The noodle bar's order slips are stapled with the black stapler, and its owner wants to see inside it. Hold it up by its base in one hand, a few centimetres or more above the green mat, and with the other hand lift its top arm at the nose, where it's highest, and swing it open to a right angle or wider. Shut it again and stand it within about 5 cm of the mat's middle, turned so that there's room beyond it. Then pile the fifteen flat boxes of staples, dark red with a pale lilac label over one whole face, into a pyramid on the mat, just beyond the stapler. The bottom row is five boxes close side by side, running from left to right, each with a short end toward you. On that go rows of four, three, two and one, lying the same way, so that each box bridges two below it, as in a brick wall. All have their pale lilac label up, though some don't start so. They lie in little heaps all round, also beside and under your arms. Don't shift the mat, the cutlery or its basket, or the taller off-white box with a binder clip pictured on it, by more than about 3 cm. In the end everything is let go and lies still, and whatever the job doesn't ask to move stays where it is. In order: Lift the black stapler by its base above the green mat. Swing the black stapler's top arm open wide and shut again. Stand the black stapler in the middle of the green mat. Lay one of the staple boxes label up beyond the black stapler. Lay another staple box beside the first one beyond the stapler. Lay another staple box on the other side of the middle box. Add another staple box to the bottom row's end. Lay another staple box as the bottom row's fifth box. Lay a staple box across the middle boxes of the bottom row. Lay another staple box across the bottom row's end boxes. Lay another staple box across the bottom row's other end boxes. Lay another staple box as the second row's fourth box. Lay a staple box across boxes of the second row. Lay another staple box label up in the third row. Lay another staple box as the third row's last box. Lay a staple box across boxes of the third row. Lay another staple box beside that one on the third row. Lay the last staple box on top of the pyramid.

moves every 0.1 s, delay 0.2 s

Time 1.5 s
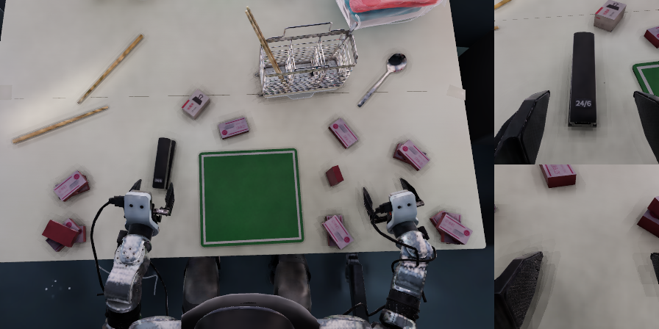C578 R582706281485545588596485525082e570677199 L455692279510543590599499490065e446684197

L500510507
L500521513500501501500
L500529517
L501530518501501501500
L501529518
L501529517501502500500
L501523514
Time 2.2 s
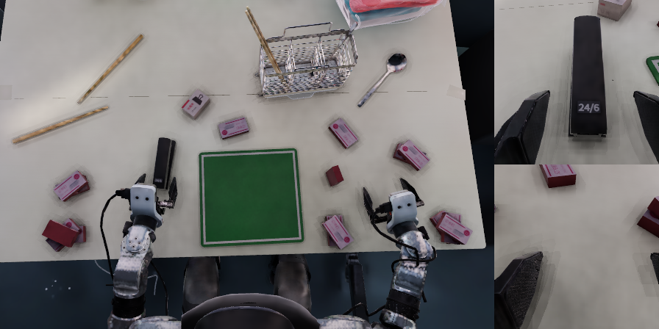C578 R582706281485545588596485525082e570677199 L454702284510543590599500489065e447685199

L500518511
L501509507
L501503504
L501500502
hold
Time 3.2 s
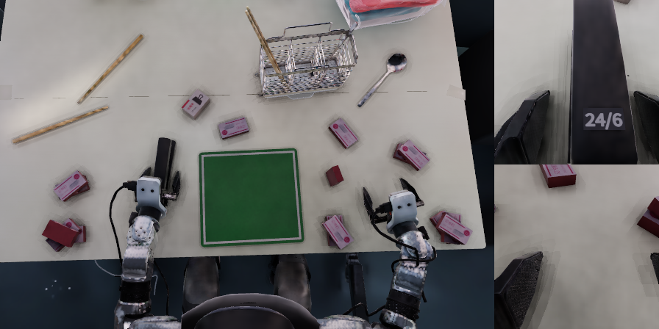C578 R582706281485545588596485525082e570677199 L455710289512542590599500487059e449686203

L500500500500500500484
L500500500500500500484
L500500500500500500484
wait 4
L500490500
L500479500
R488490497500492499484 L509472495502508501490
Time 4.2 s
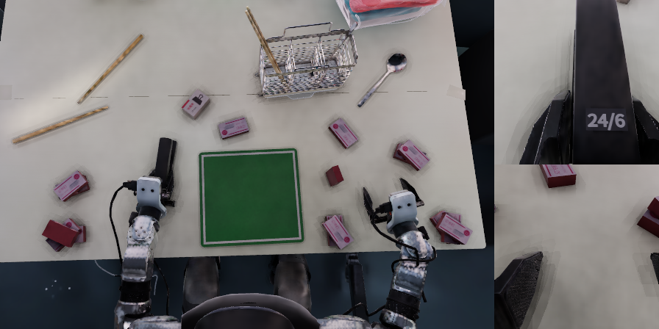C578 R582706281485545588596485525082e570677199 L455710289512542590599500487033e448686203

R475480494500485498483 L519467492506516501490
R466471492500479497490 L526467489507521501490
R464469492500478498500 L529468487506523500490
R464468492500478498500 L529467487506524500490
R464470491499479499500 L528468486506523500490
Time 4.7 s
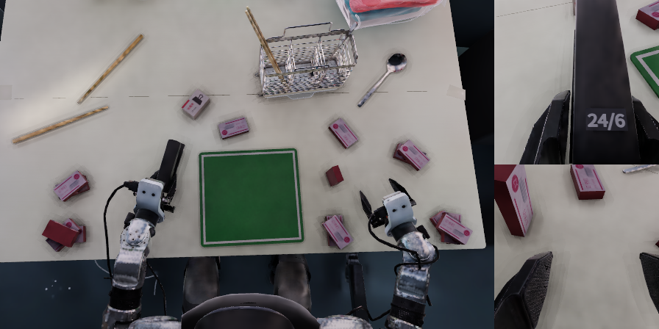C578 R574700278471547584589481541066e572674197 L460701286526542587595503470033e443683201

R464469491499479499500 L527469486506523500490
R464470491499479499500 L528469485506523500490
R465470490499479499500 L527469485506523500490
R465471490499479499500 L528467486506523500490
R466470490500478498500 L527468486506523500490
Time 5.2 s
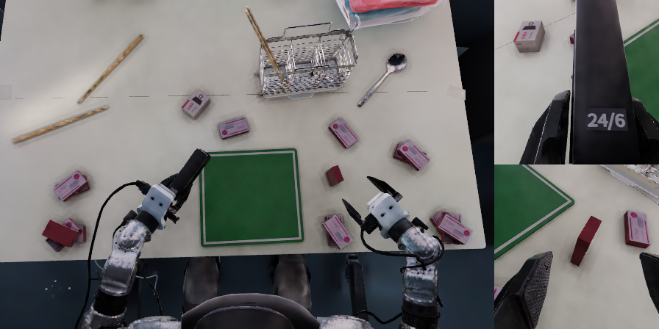C578 R559687274447549569570479569066e578667198 L472691279554539575579507439033e437678202

R466470490500478498500 L526469485505523500490
R466470490499479499500 L526471484505523500490
R466471490498480499500 L526470484505523500490
R466472489498480499500 L526471483505523500490
R467473489497479499500 L526473482504523501490
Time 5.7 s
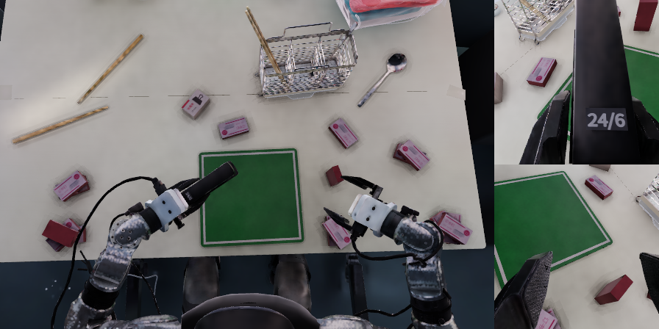C578 R544673269429551548542475588066e582660204 L484679273576535554553513416033e432673209

R467474488497479499500 L525474482503523501490
R468474489496479499500 L525475483503523501490
R468475489496480499500 L524476483502523501490
R468475489495480499500 L523477484502522501490
R481487493494488500500 L514486490500514500490
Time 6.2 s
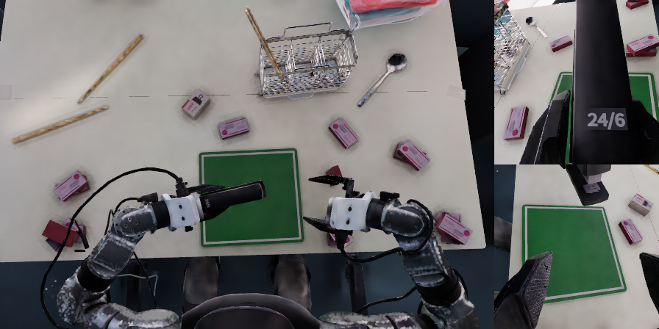C578 R528660265419555522508473596066e585651217 L496667266590535526520521404033e430668220

R494498497494496500500 L505494496499506499490
R502504501495502501500 L500498501
R502500502 L499496503
R501498503 L499495503
R501497503 L499495503
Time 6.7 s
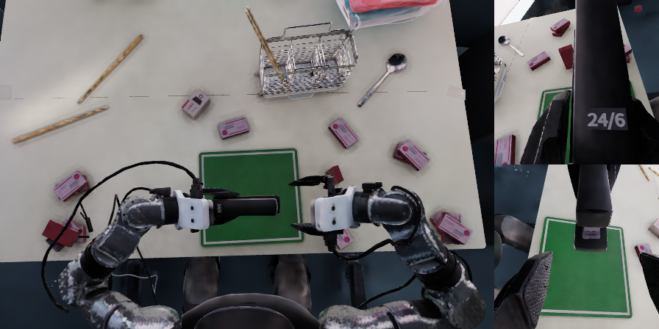C578 R522655262418557508493477597066e584645224 L501663263592536511504521402033e431665228

R501497503 L499495502
R501499501 L500496501
L500497501
hold
hold
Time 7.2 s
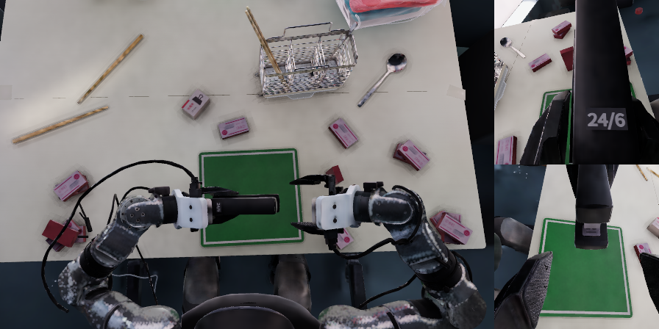C578 R522655262418556509495477597066e584645225 L501662263593535512504521402033e431665228

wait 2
R491506501500500498500
R482512501500501496500
R476518501499501496500
R477522500497501497500
R483518500
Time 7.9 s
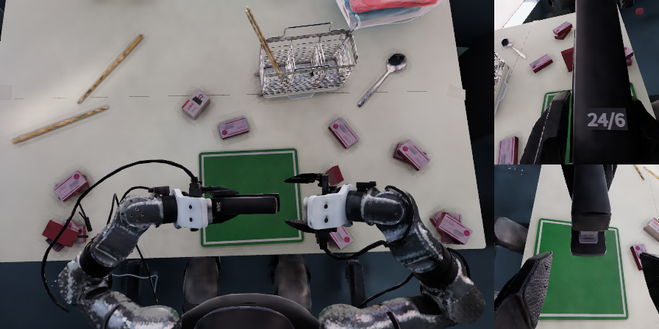C578 R518656263419557511496475597066e583644227 L501662263593535512505522403033e431665228

R487514500
R493508501
R496504500
hold
hold
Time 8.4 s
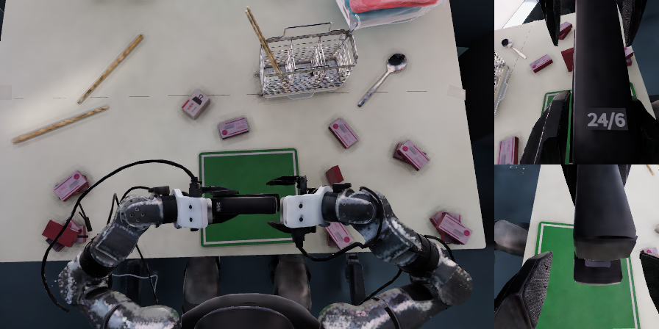C578 R512662263420559510496478598066e581647232 L501662263593535512505522403033e431665228

hold
hold
R499500500501499500460
R499500501501499500460
R500500501501499500465
R500500499500499500484
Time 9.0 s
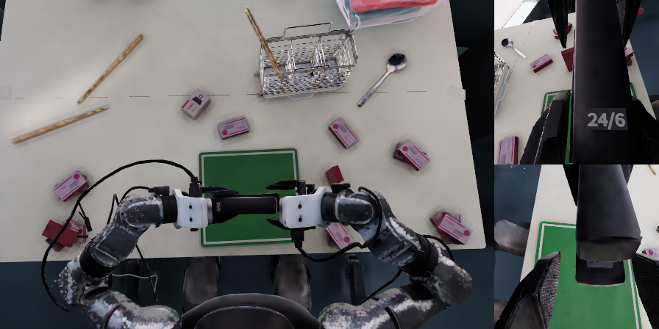C578 R512662263420559510496478597043e581647232 L501662263593535512504522402033e431665228

R500499499500499500485
R500500499500500500485
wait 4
L500500500500500501522
L500500500500500501522
L500501499499500501516
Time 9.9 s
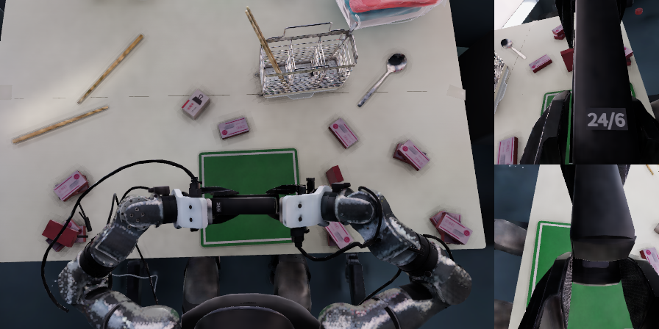C578 R512662263420559510496477597034e581647232 L501662263593535512505522403036e431665228

R500499502 L500503498
R500499502 L500502498
L500502498
L500502498
hold
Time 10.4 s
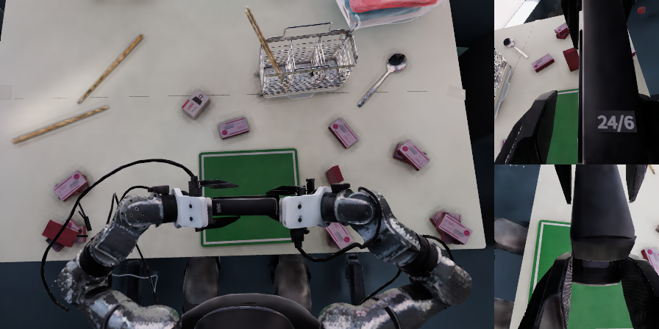C578 R512662263420560510495478597034e581647232 L501661264593535513505522403053e431665228

hold
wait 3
L486495499
L472489497
L462483498
L472483500503500498500
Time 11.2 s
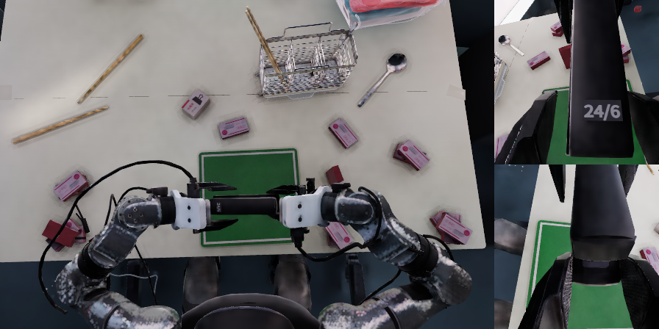C578 R512662263420560510496477597034e581647232 L500662262592536511504521402053e431665227

R501511501498500499490 L494476503500500499512
R501522502495500498490 L513469505497499501512
R501523502495499498490 L516475504494498503507
R502526502495499497490 L519500503489498504500
R502531502494500496490 L523516505487497505500
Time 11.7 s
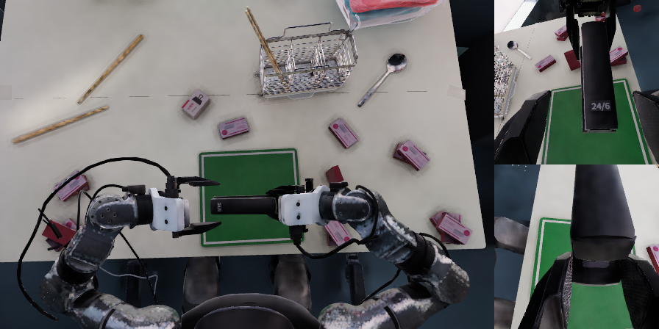C578 R512666263421561508495481598034e580649232 L494652262592537511502523403064e428658227

R502534502494500496490 L523528505489498504500
R502531501494499496490 L517535504491498504500
R502525501495499497490 L511534504495498503500
R501515500497499498490 L507520504
R500512499498499498490 L505515504
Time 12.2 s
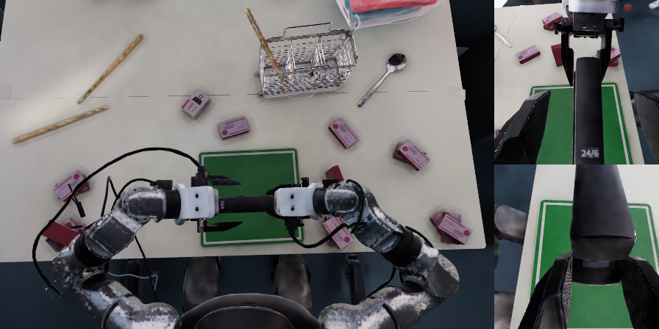C578 R513679265424565503496490599034e579653233 L502660263590543506504506400064e432658235

R500511499 L504514503501499501500
R499512499498499499490 L505515503
R500510499 L505512503500499500500
R499508498498499499490 L504509503
R499506498 L503508503
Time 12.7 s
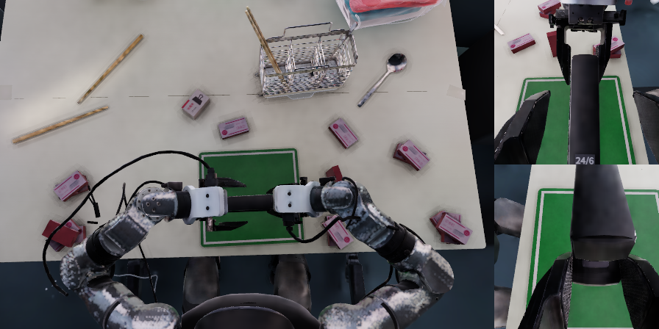C578 R514684265426567501496494600034e578655234 L504668263589545506505504400064e433662234

R499505498 L502507504
R499505499499499500490 L502507504501499501500
R499505498 L502507504
R499504498 L502505504
R499502498 L501502504
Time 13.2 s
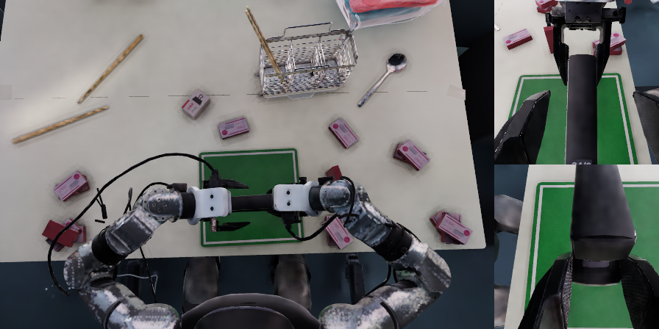C578 R514687266427568500496496600034e578656234 L505672263589546505505503400064e434664233

R498500498 L501499503
R498499497 L501499503
R498499497 L501499503
R498499497 L500499502
R498499497 L500499503
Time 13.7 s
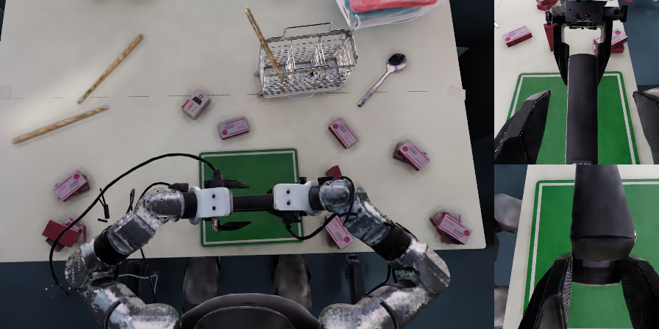C578 R514688266427568500496496600034e578657234 L506673264588546506505503400064e434664234

R499499498 L500498502
L500499502
hold
hold
hold
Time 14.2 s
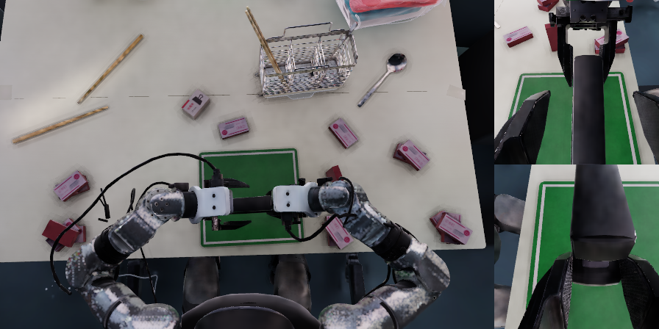C578 R514688265427568499495496600034e578657234 L506673264588546506505503400064e434665234

hold
L508504500
L516508501
L520513500
L519514500499500503500
L514513500499499503500
L511510500
L505508500
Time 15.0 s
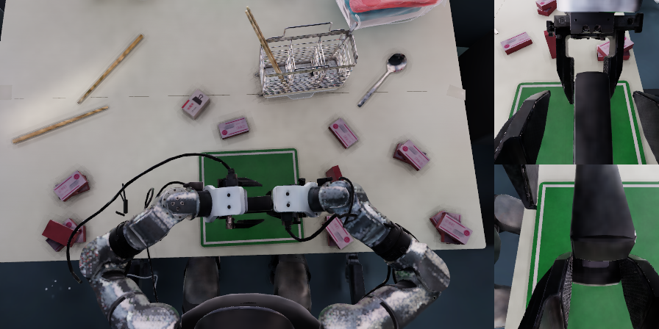C578 R514688265427568499495496600034e578657234 L513675265589545507505505400064e439667237

L502505499
L500503499
L500502498
L500502498499501501460
L500502498499501501460
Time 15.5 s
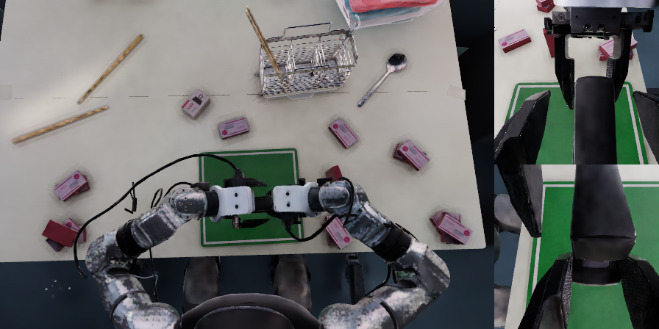C578 R514688265427568499495496600034e578657234 L515677265588547508506504400064e441668238

L500501498500501500465
L500501499500500500484
L500500499500500500489
L500500499500500500489
L500500499500501500489
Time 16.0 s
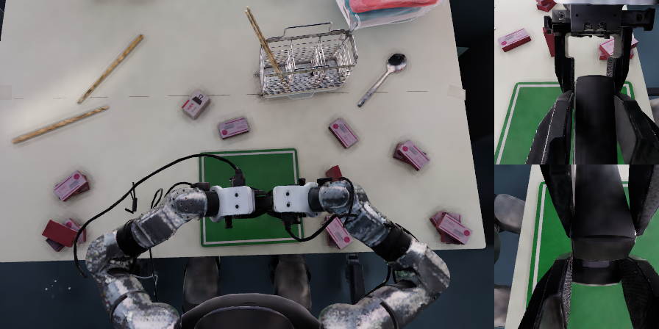C578 R514688265427568499495496600034e578657233 L515677265588547507506504400028e441668238

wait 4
R500499500499500503490 L499492499500501496490
R501498499499501508490 L499484497500502491490
R502497498499501512490 L498475496500502486490
R503497498500502514490 L497471496499503484490
R502494499501502516490 L497467496500503483490
R502494499500502517490 L496466496500503482490
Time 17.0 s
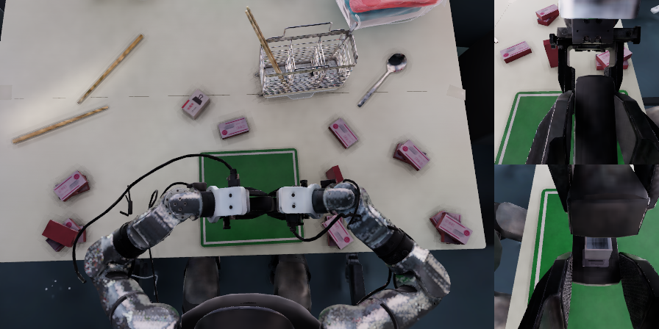C578 R514688264421561499496497600034e579659230 L514673264592538506505504400028e440669236

R502493499500502518490 L496465496500503481490
R501493499500502519490 L496464497500504480490
R501493498501503520490 L495465497499504479490
R500493498500503520490 L494465496499504479490
R500492497501502520490 L494465496499504478490
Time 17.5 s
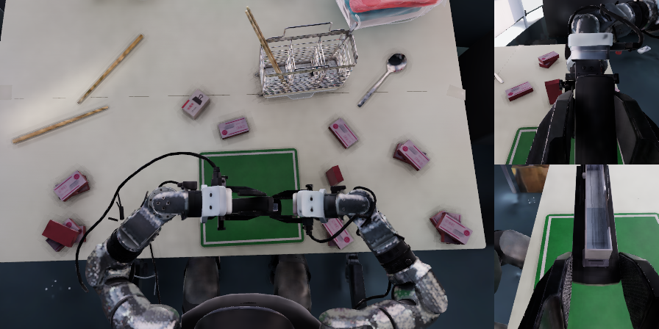C578 R515686263408539501500497600034e579664223 L513659263599513502501504400028e440672233

R500491498501502520490 L494466496499504479490
R500492497501502519490 L495469496498504479490
R499492497500502517490 L495472496498503482490
R499494498500501513490 L496480497498503486490
R498495498500501511490 L496483498499503488490
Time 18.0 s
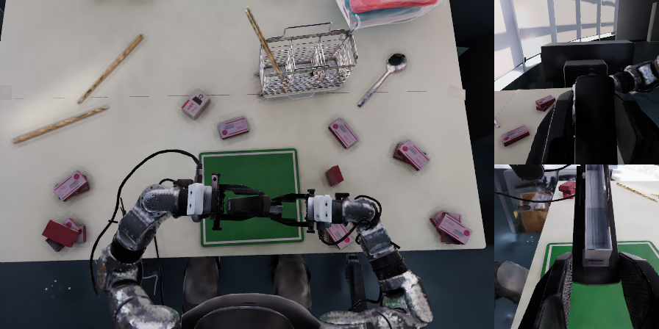C578 R515684262401512504504497600034e576671217 L511647261599484497497503400028e443676231

R499496498500501510490 L497486498498503489490
R499496497499501510490 L497487498498502490490
R498497497499501508490 L498489498498502492490
R498497498499501508490 L498489498498502492490
R498497498499501509490 L498489498498502491490
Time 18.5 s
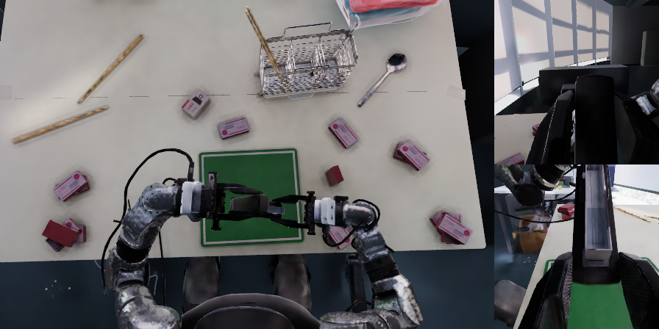C578 R515682261400498506506496600034e573675215 L509641261595469495495504400028e445679231

R498497498499501509490 L498488498498502490490
R499497498499501507490 L498491499498502492490
R499498498499500505490 L498494499499502495490
R499499499499500503490 L499497499499501497490
R499500498 L500498499
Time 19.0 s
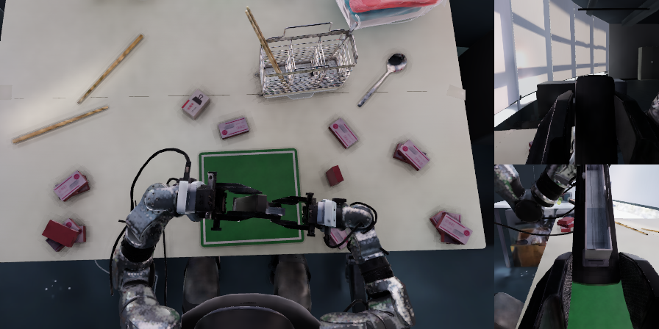C578 R515681261401489507507496600034e571677214 L509637261592460493494503400028e447680231

R498499498 L500498499
R498499498 L500498499
R498500499 L500498499
hold
hold
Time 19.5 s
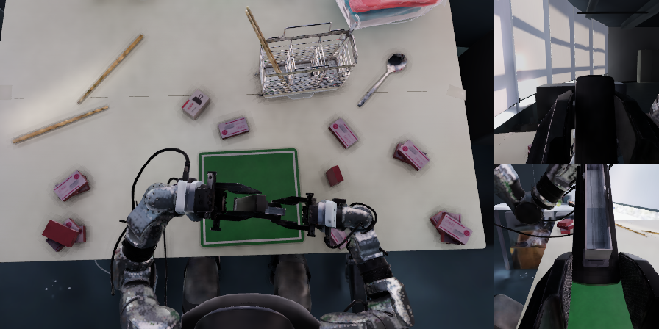C578 R515681261401487507508497600034e571677214 L509637261591459493494503400028e448681231

hold
hold
R500502500499500495490 L501505499500500505490
R500504501499499491490 L503510499501499509490
R500505502499498487490 L504517500502498514490
R501506503499498485490 L505519500502498516490
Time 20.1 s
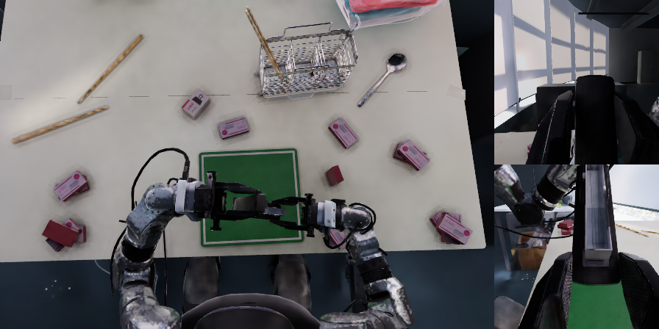C578 R515681260401488507507498600034e572677214 L509637261591460494494502400028e447680231

R501506503499498483490 L506523501502498518490
R501506503499499482490 L506524501502498518490
R501506504500498481490 L506527501503498519490
R500506504500498481490 L505528501503497520490
R500506505500498481490 L505530502503497520490
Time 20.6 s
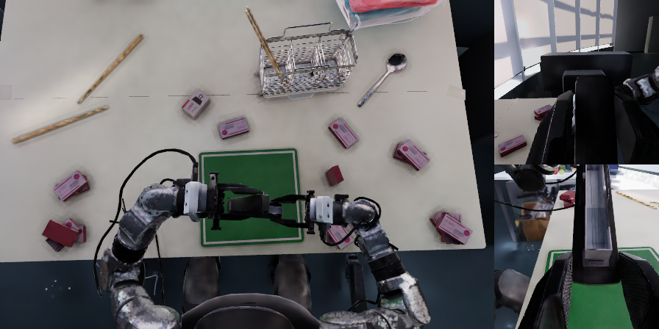C578 R515683261401511504504498600034e576671217 L510646262598482497498502400028e443677231

R500505504500498480490 L505531502502497521490
R500505505500499480490 L505532503502497520490
R500505505501499480490 L505533503502497520490
R500505505501499481490 L505533503501497519490
R500504506501499482490 L504531504502497519490
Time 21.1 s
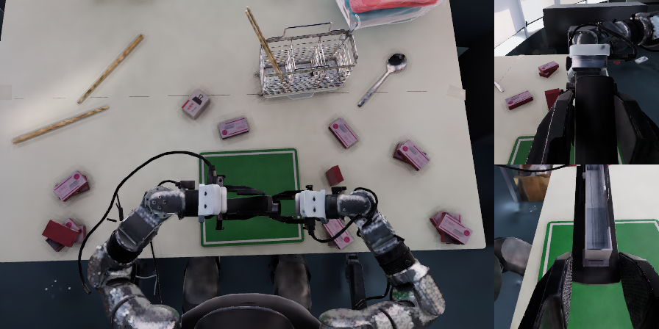C578 R515686263408539500499498600034e579664223 L513659263599512502502503400028e440673233

R500504505501499483490 L503530504501497518490
R500504506502499484490 L503528504501497517490
R500503505502499485490 L503528504501497518490
R500503506502499486490 L504528505502498520490
R500501505502500491490 L503518504502498513490
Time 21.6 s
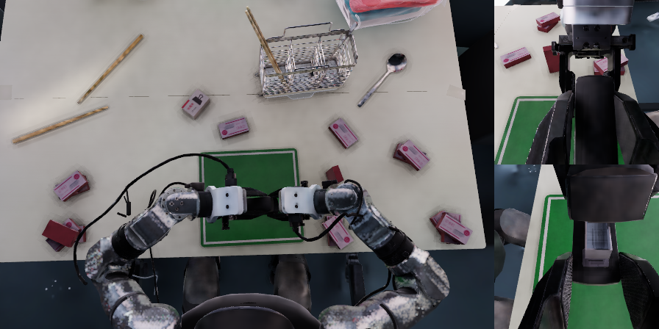C578 R514687264421561497495498600034e579659230 L514673264592539506505502400028e440670236

R501501503501500496490 L501508503501499506490
R499497503 L500502502
R499495505504500500490 L499500503
R498495505504500500490 L499499503501499500522
R498494505504500501490 L500499503502499500522
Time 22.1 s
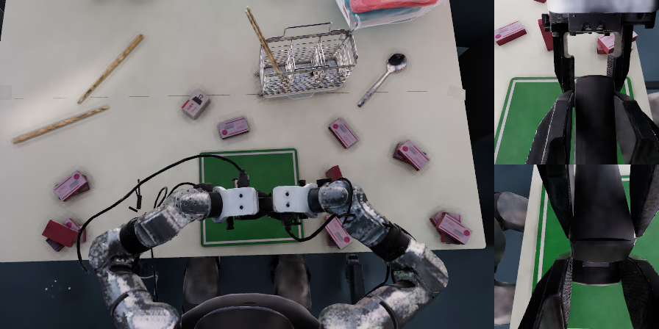C578 R514689264428569497495499600034e577658234 L515679265586551506506503400028e442668240

R500495505503500501490 L499499504502499500515
R501497503 L499499504
R502500502 L498499503
L499500503
L499500502
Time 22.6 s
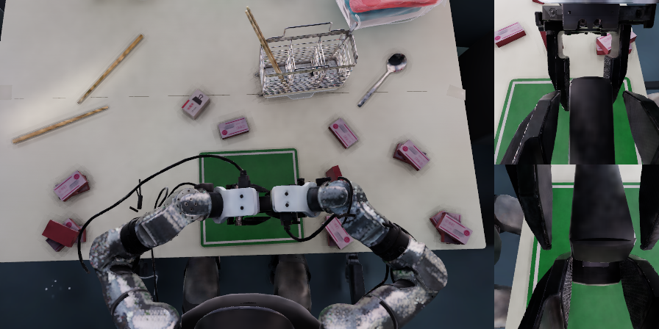C578 R513688265427568498495496600034e577658234 L516679264586551506505504400048e442668240

hold
hold
L491493500500500500517
L482486500500500500517
R501512499499500503490 L477480498500500500510
R502523498498500506490 L478478495
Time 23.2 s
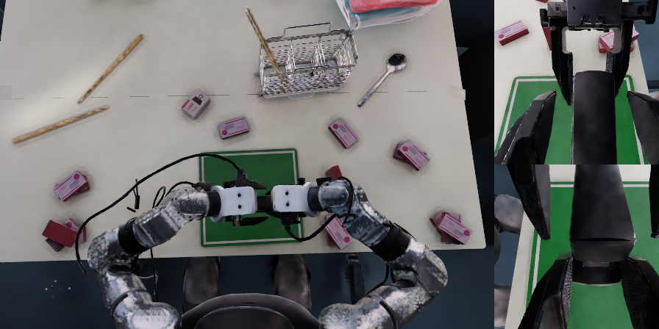C578 R514688265427568499495496600034e577658233 L513678266585552508506505400059e441667239

R501527498498501507490 L472488493499503504495
R499522498499500507490 L465497493500504508495
R499520498500500507490 L461504492501505511500
R499513498500499505490 L473503494502504507500
R499513498499499505490 L473503495502505508500
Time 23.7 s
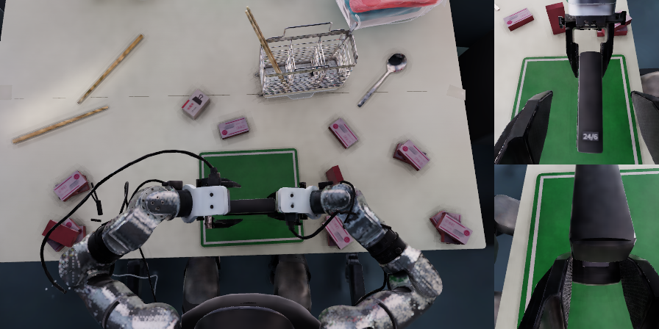C578 R515696264422563498497499600034e577663230 L502673264582556507505505400061e433660235

R498515497499499506490 L469504495502505509500
R498520496498500507490 L459506496502504512500
R499514497499500504490 L472503498502503508500
R498506498 L472502498503503508500
R498501497 L467503497502504509500
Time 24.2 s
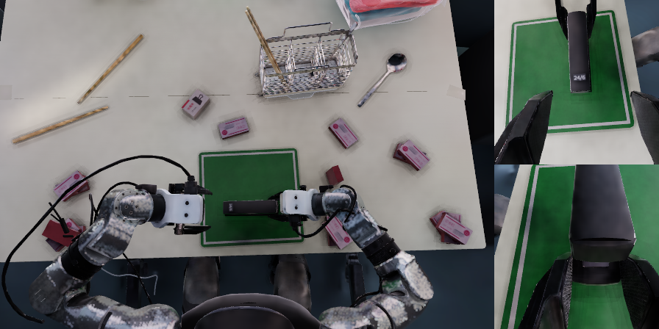C578 R516704264418557499498500600034e576668226 L486675260572570502496507400061e426653225

R497500497 L458505497502504512500
R497500497 L471502500503503508500
R497500497 L471502499503503509500
R497500497 L466503498503504510500e498476483
R498500498 L457504497503504513500e499469481
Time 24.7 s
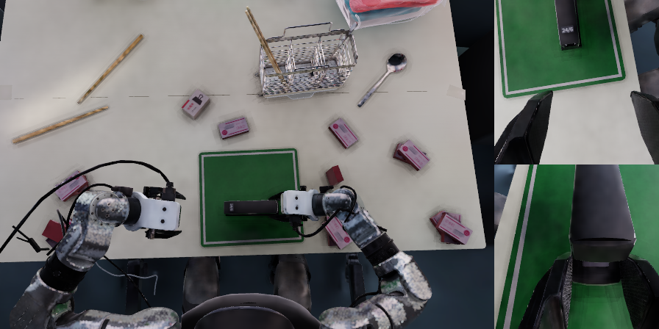C578 R516705264417556499498500600034e575668226 L472677258561579500489508401061e424647218

R498499498 L471501499503503508500
L475499500504504506500
L469500500504504508500
L457503499504504512500e500497490
L469499502504503509500e500494494
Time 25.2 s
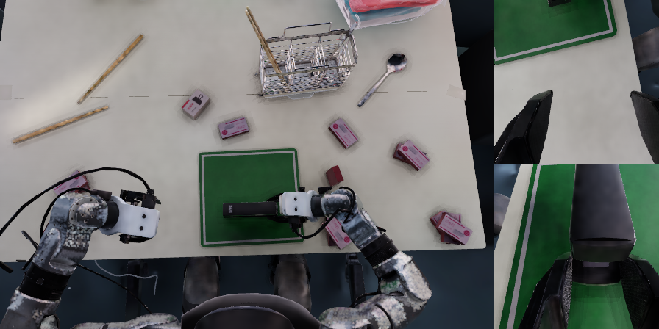C578 R515705263417556498497500600034e575668226 L458680256549587498483507402061e423639212

L469499501504503510500
L466500500504504510500
L456505496502503513500
L468503497501502510500e501493496
L468503497501503510500e501491497
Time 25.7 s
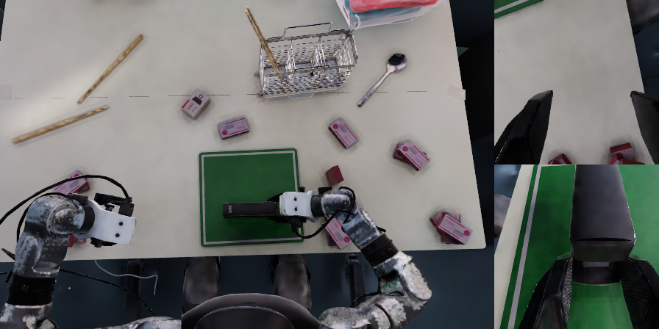C578 R515705263417556497497500600034e575668226 L443681255535594499476508403061e423640209

L465502498503504510500
L458503499504504512500
L469504497502502509500
L468504496501503509500e502489501
L464505495501503510500e502487503
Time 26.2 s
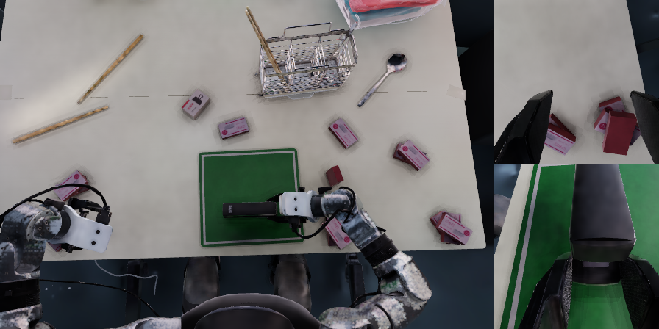C578 R515705263417556498497501600034e575668226 L427683253519598500470506405061e423639207

L460503497502504512500
L471501500504503508500
L474503496501502508500
L476504496500501507500
L477504496500501506500e503490507
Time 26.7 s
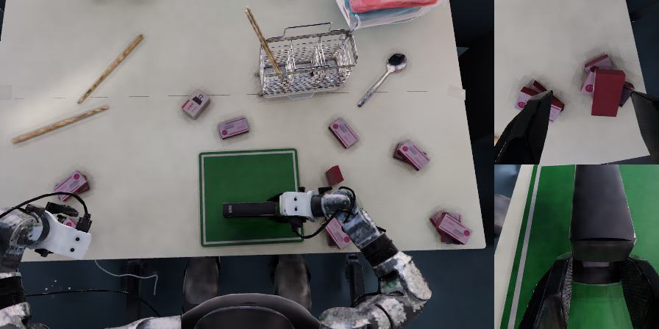C578 R515705263417556498497501600034e575668226 L414685251505600501464503407061e424636208

L480504496499501505500
L484503496500500504500
L487502496500500503500
L488503496500499503500
L489502497499500503500
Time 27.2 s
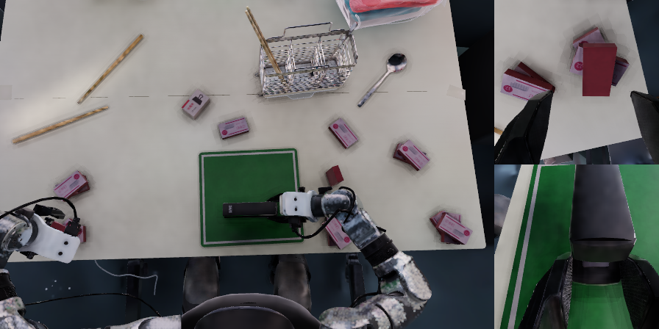C578 R515705263417556498497501600034e575668226 L406686250496600503461501408061e425633211

L489503496499499503500
L488502495499499503500
L491502496
L494502496
L496501497
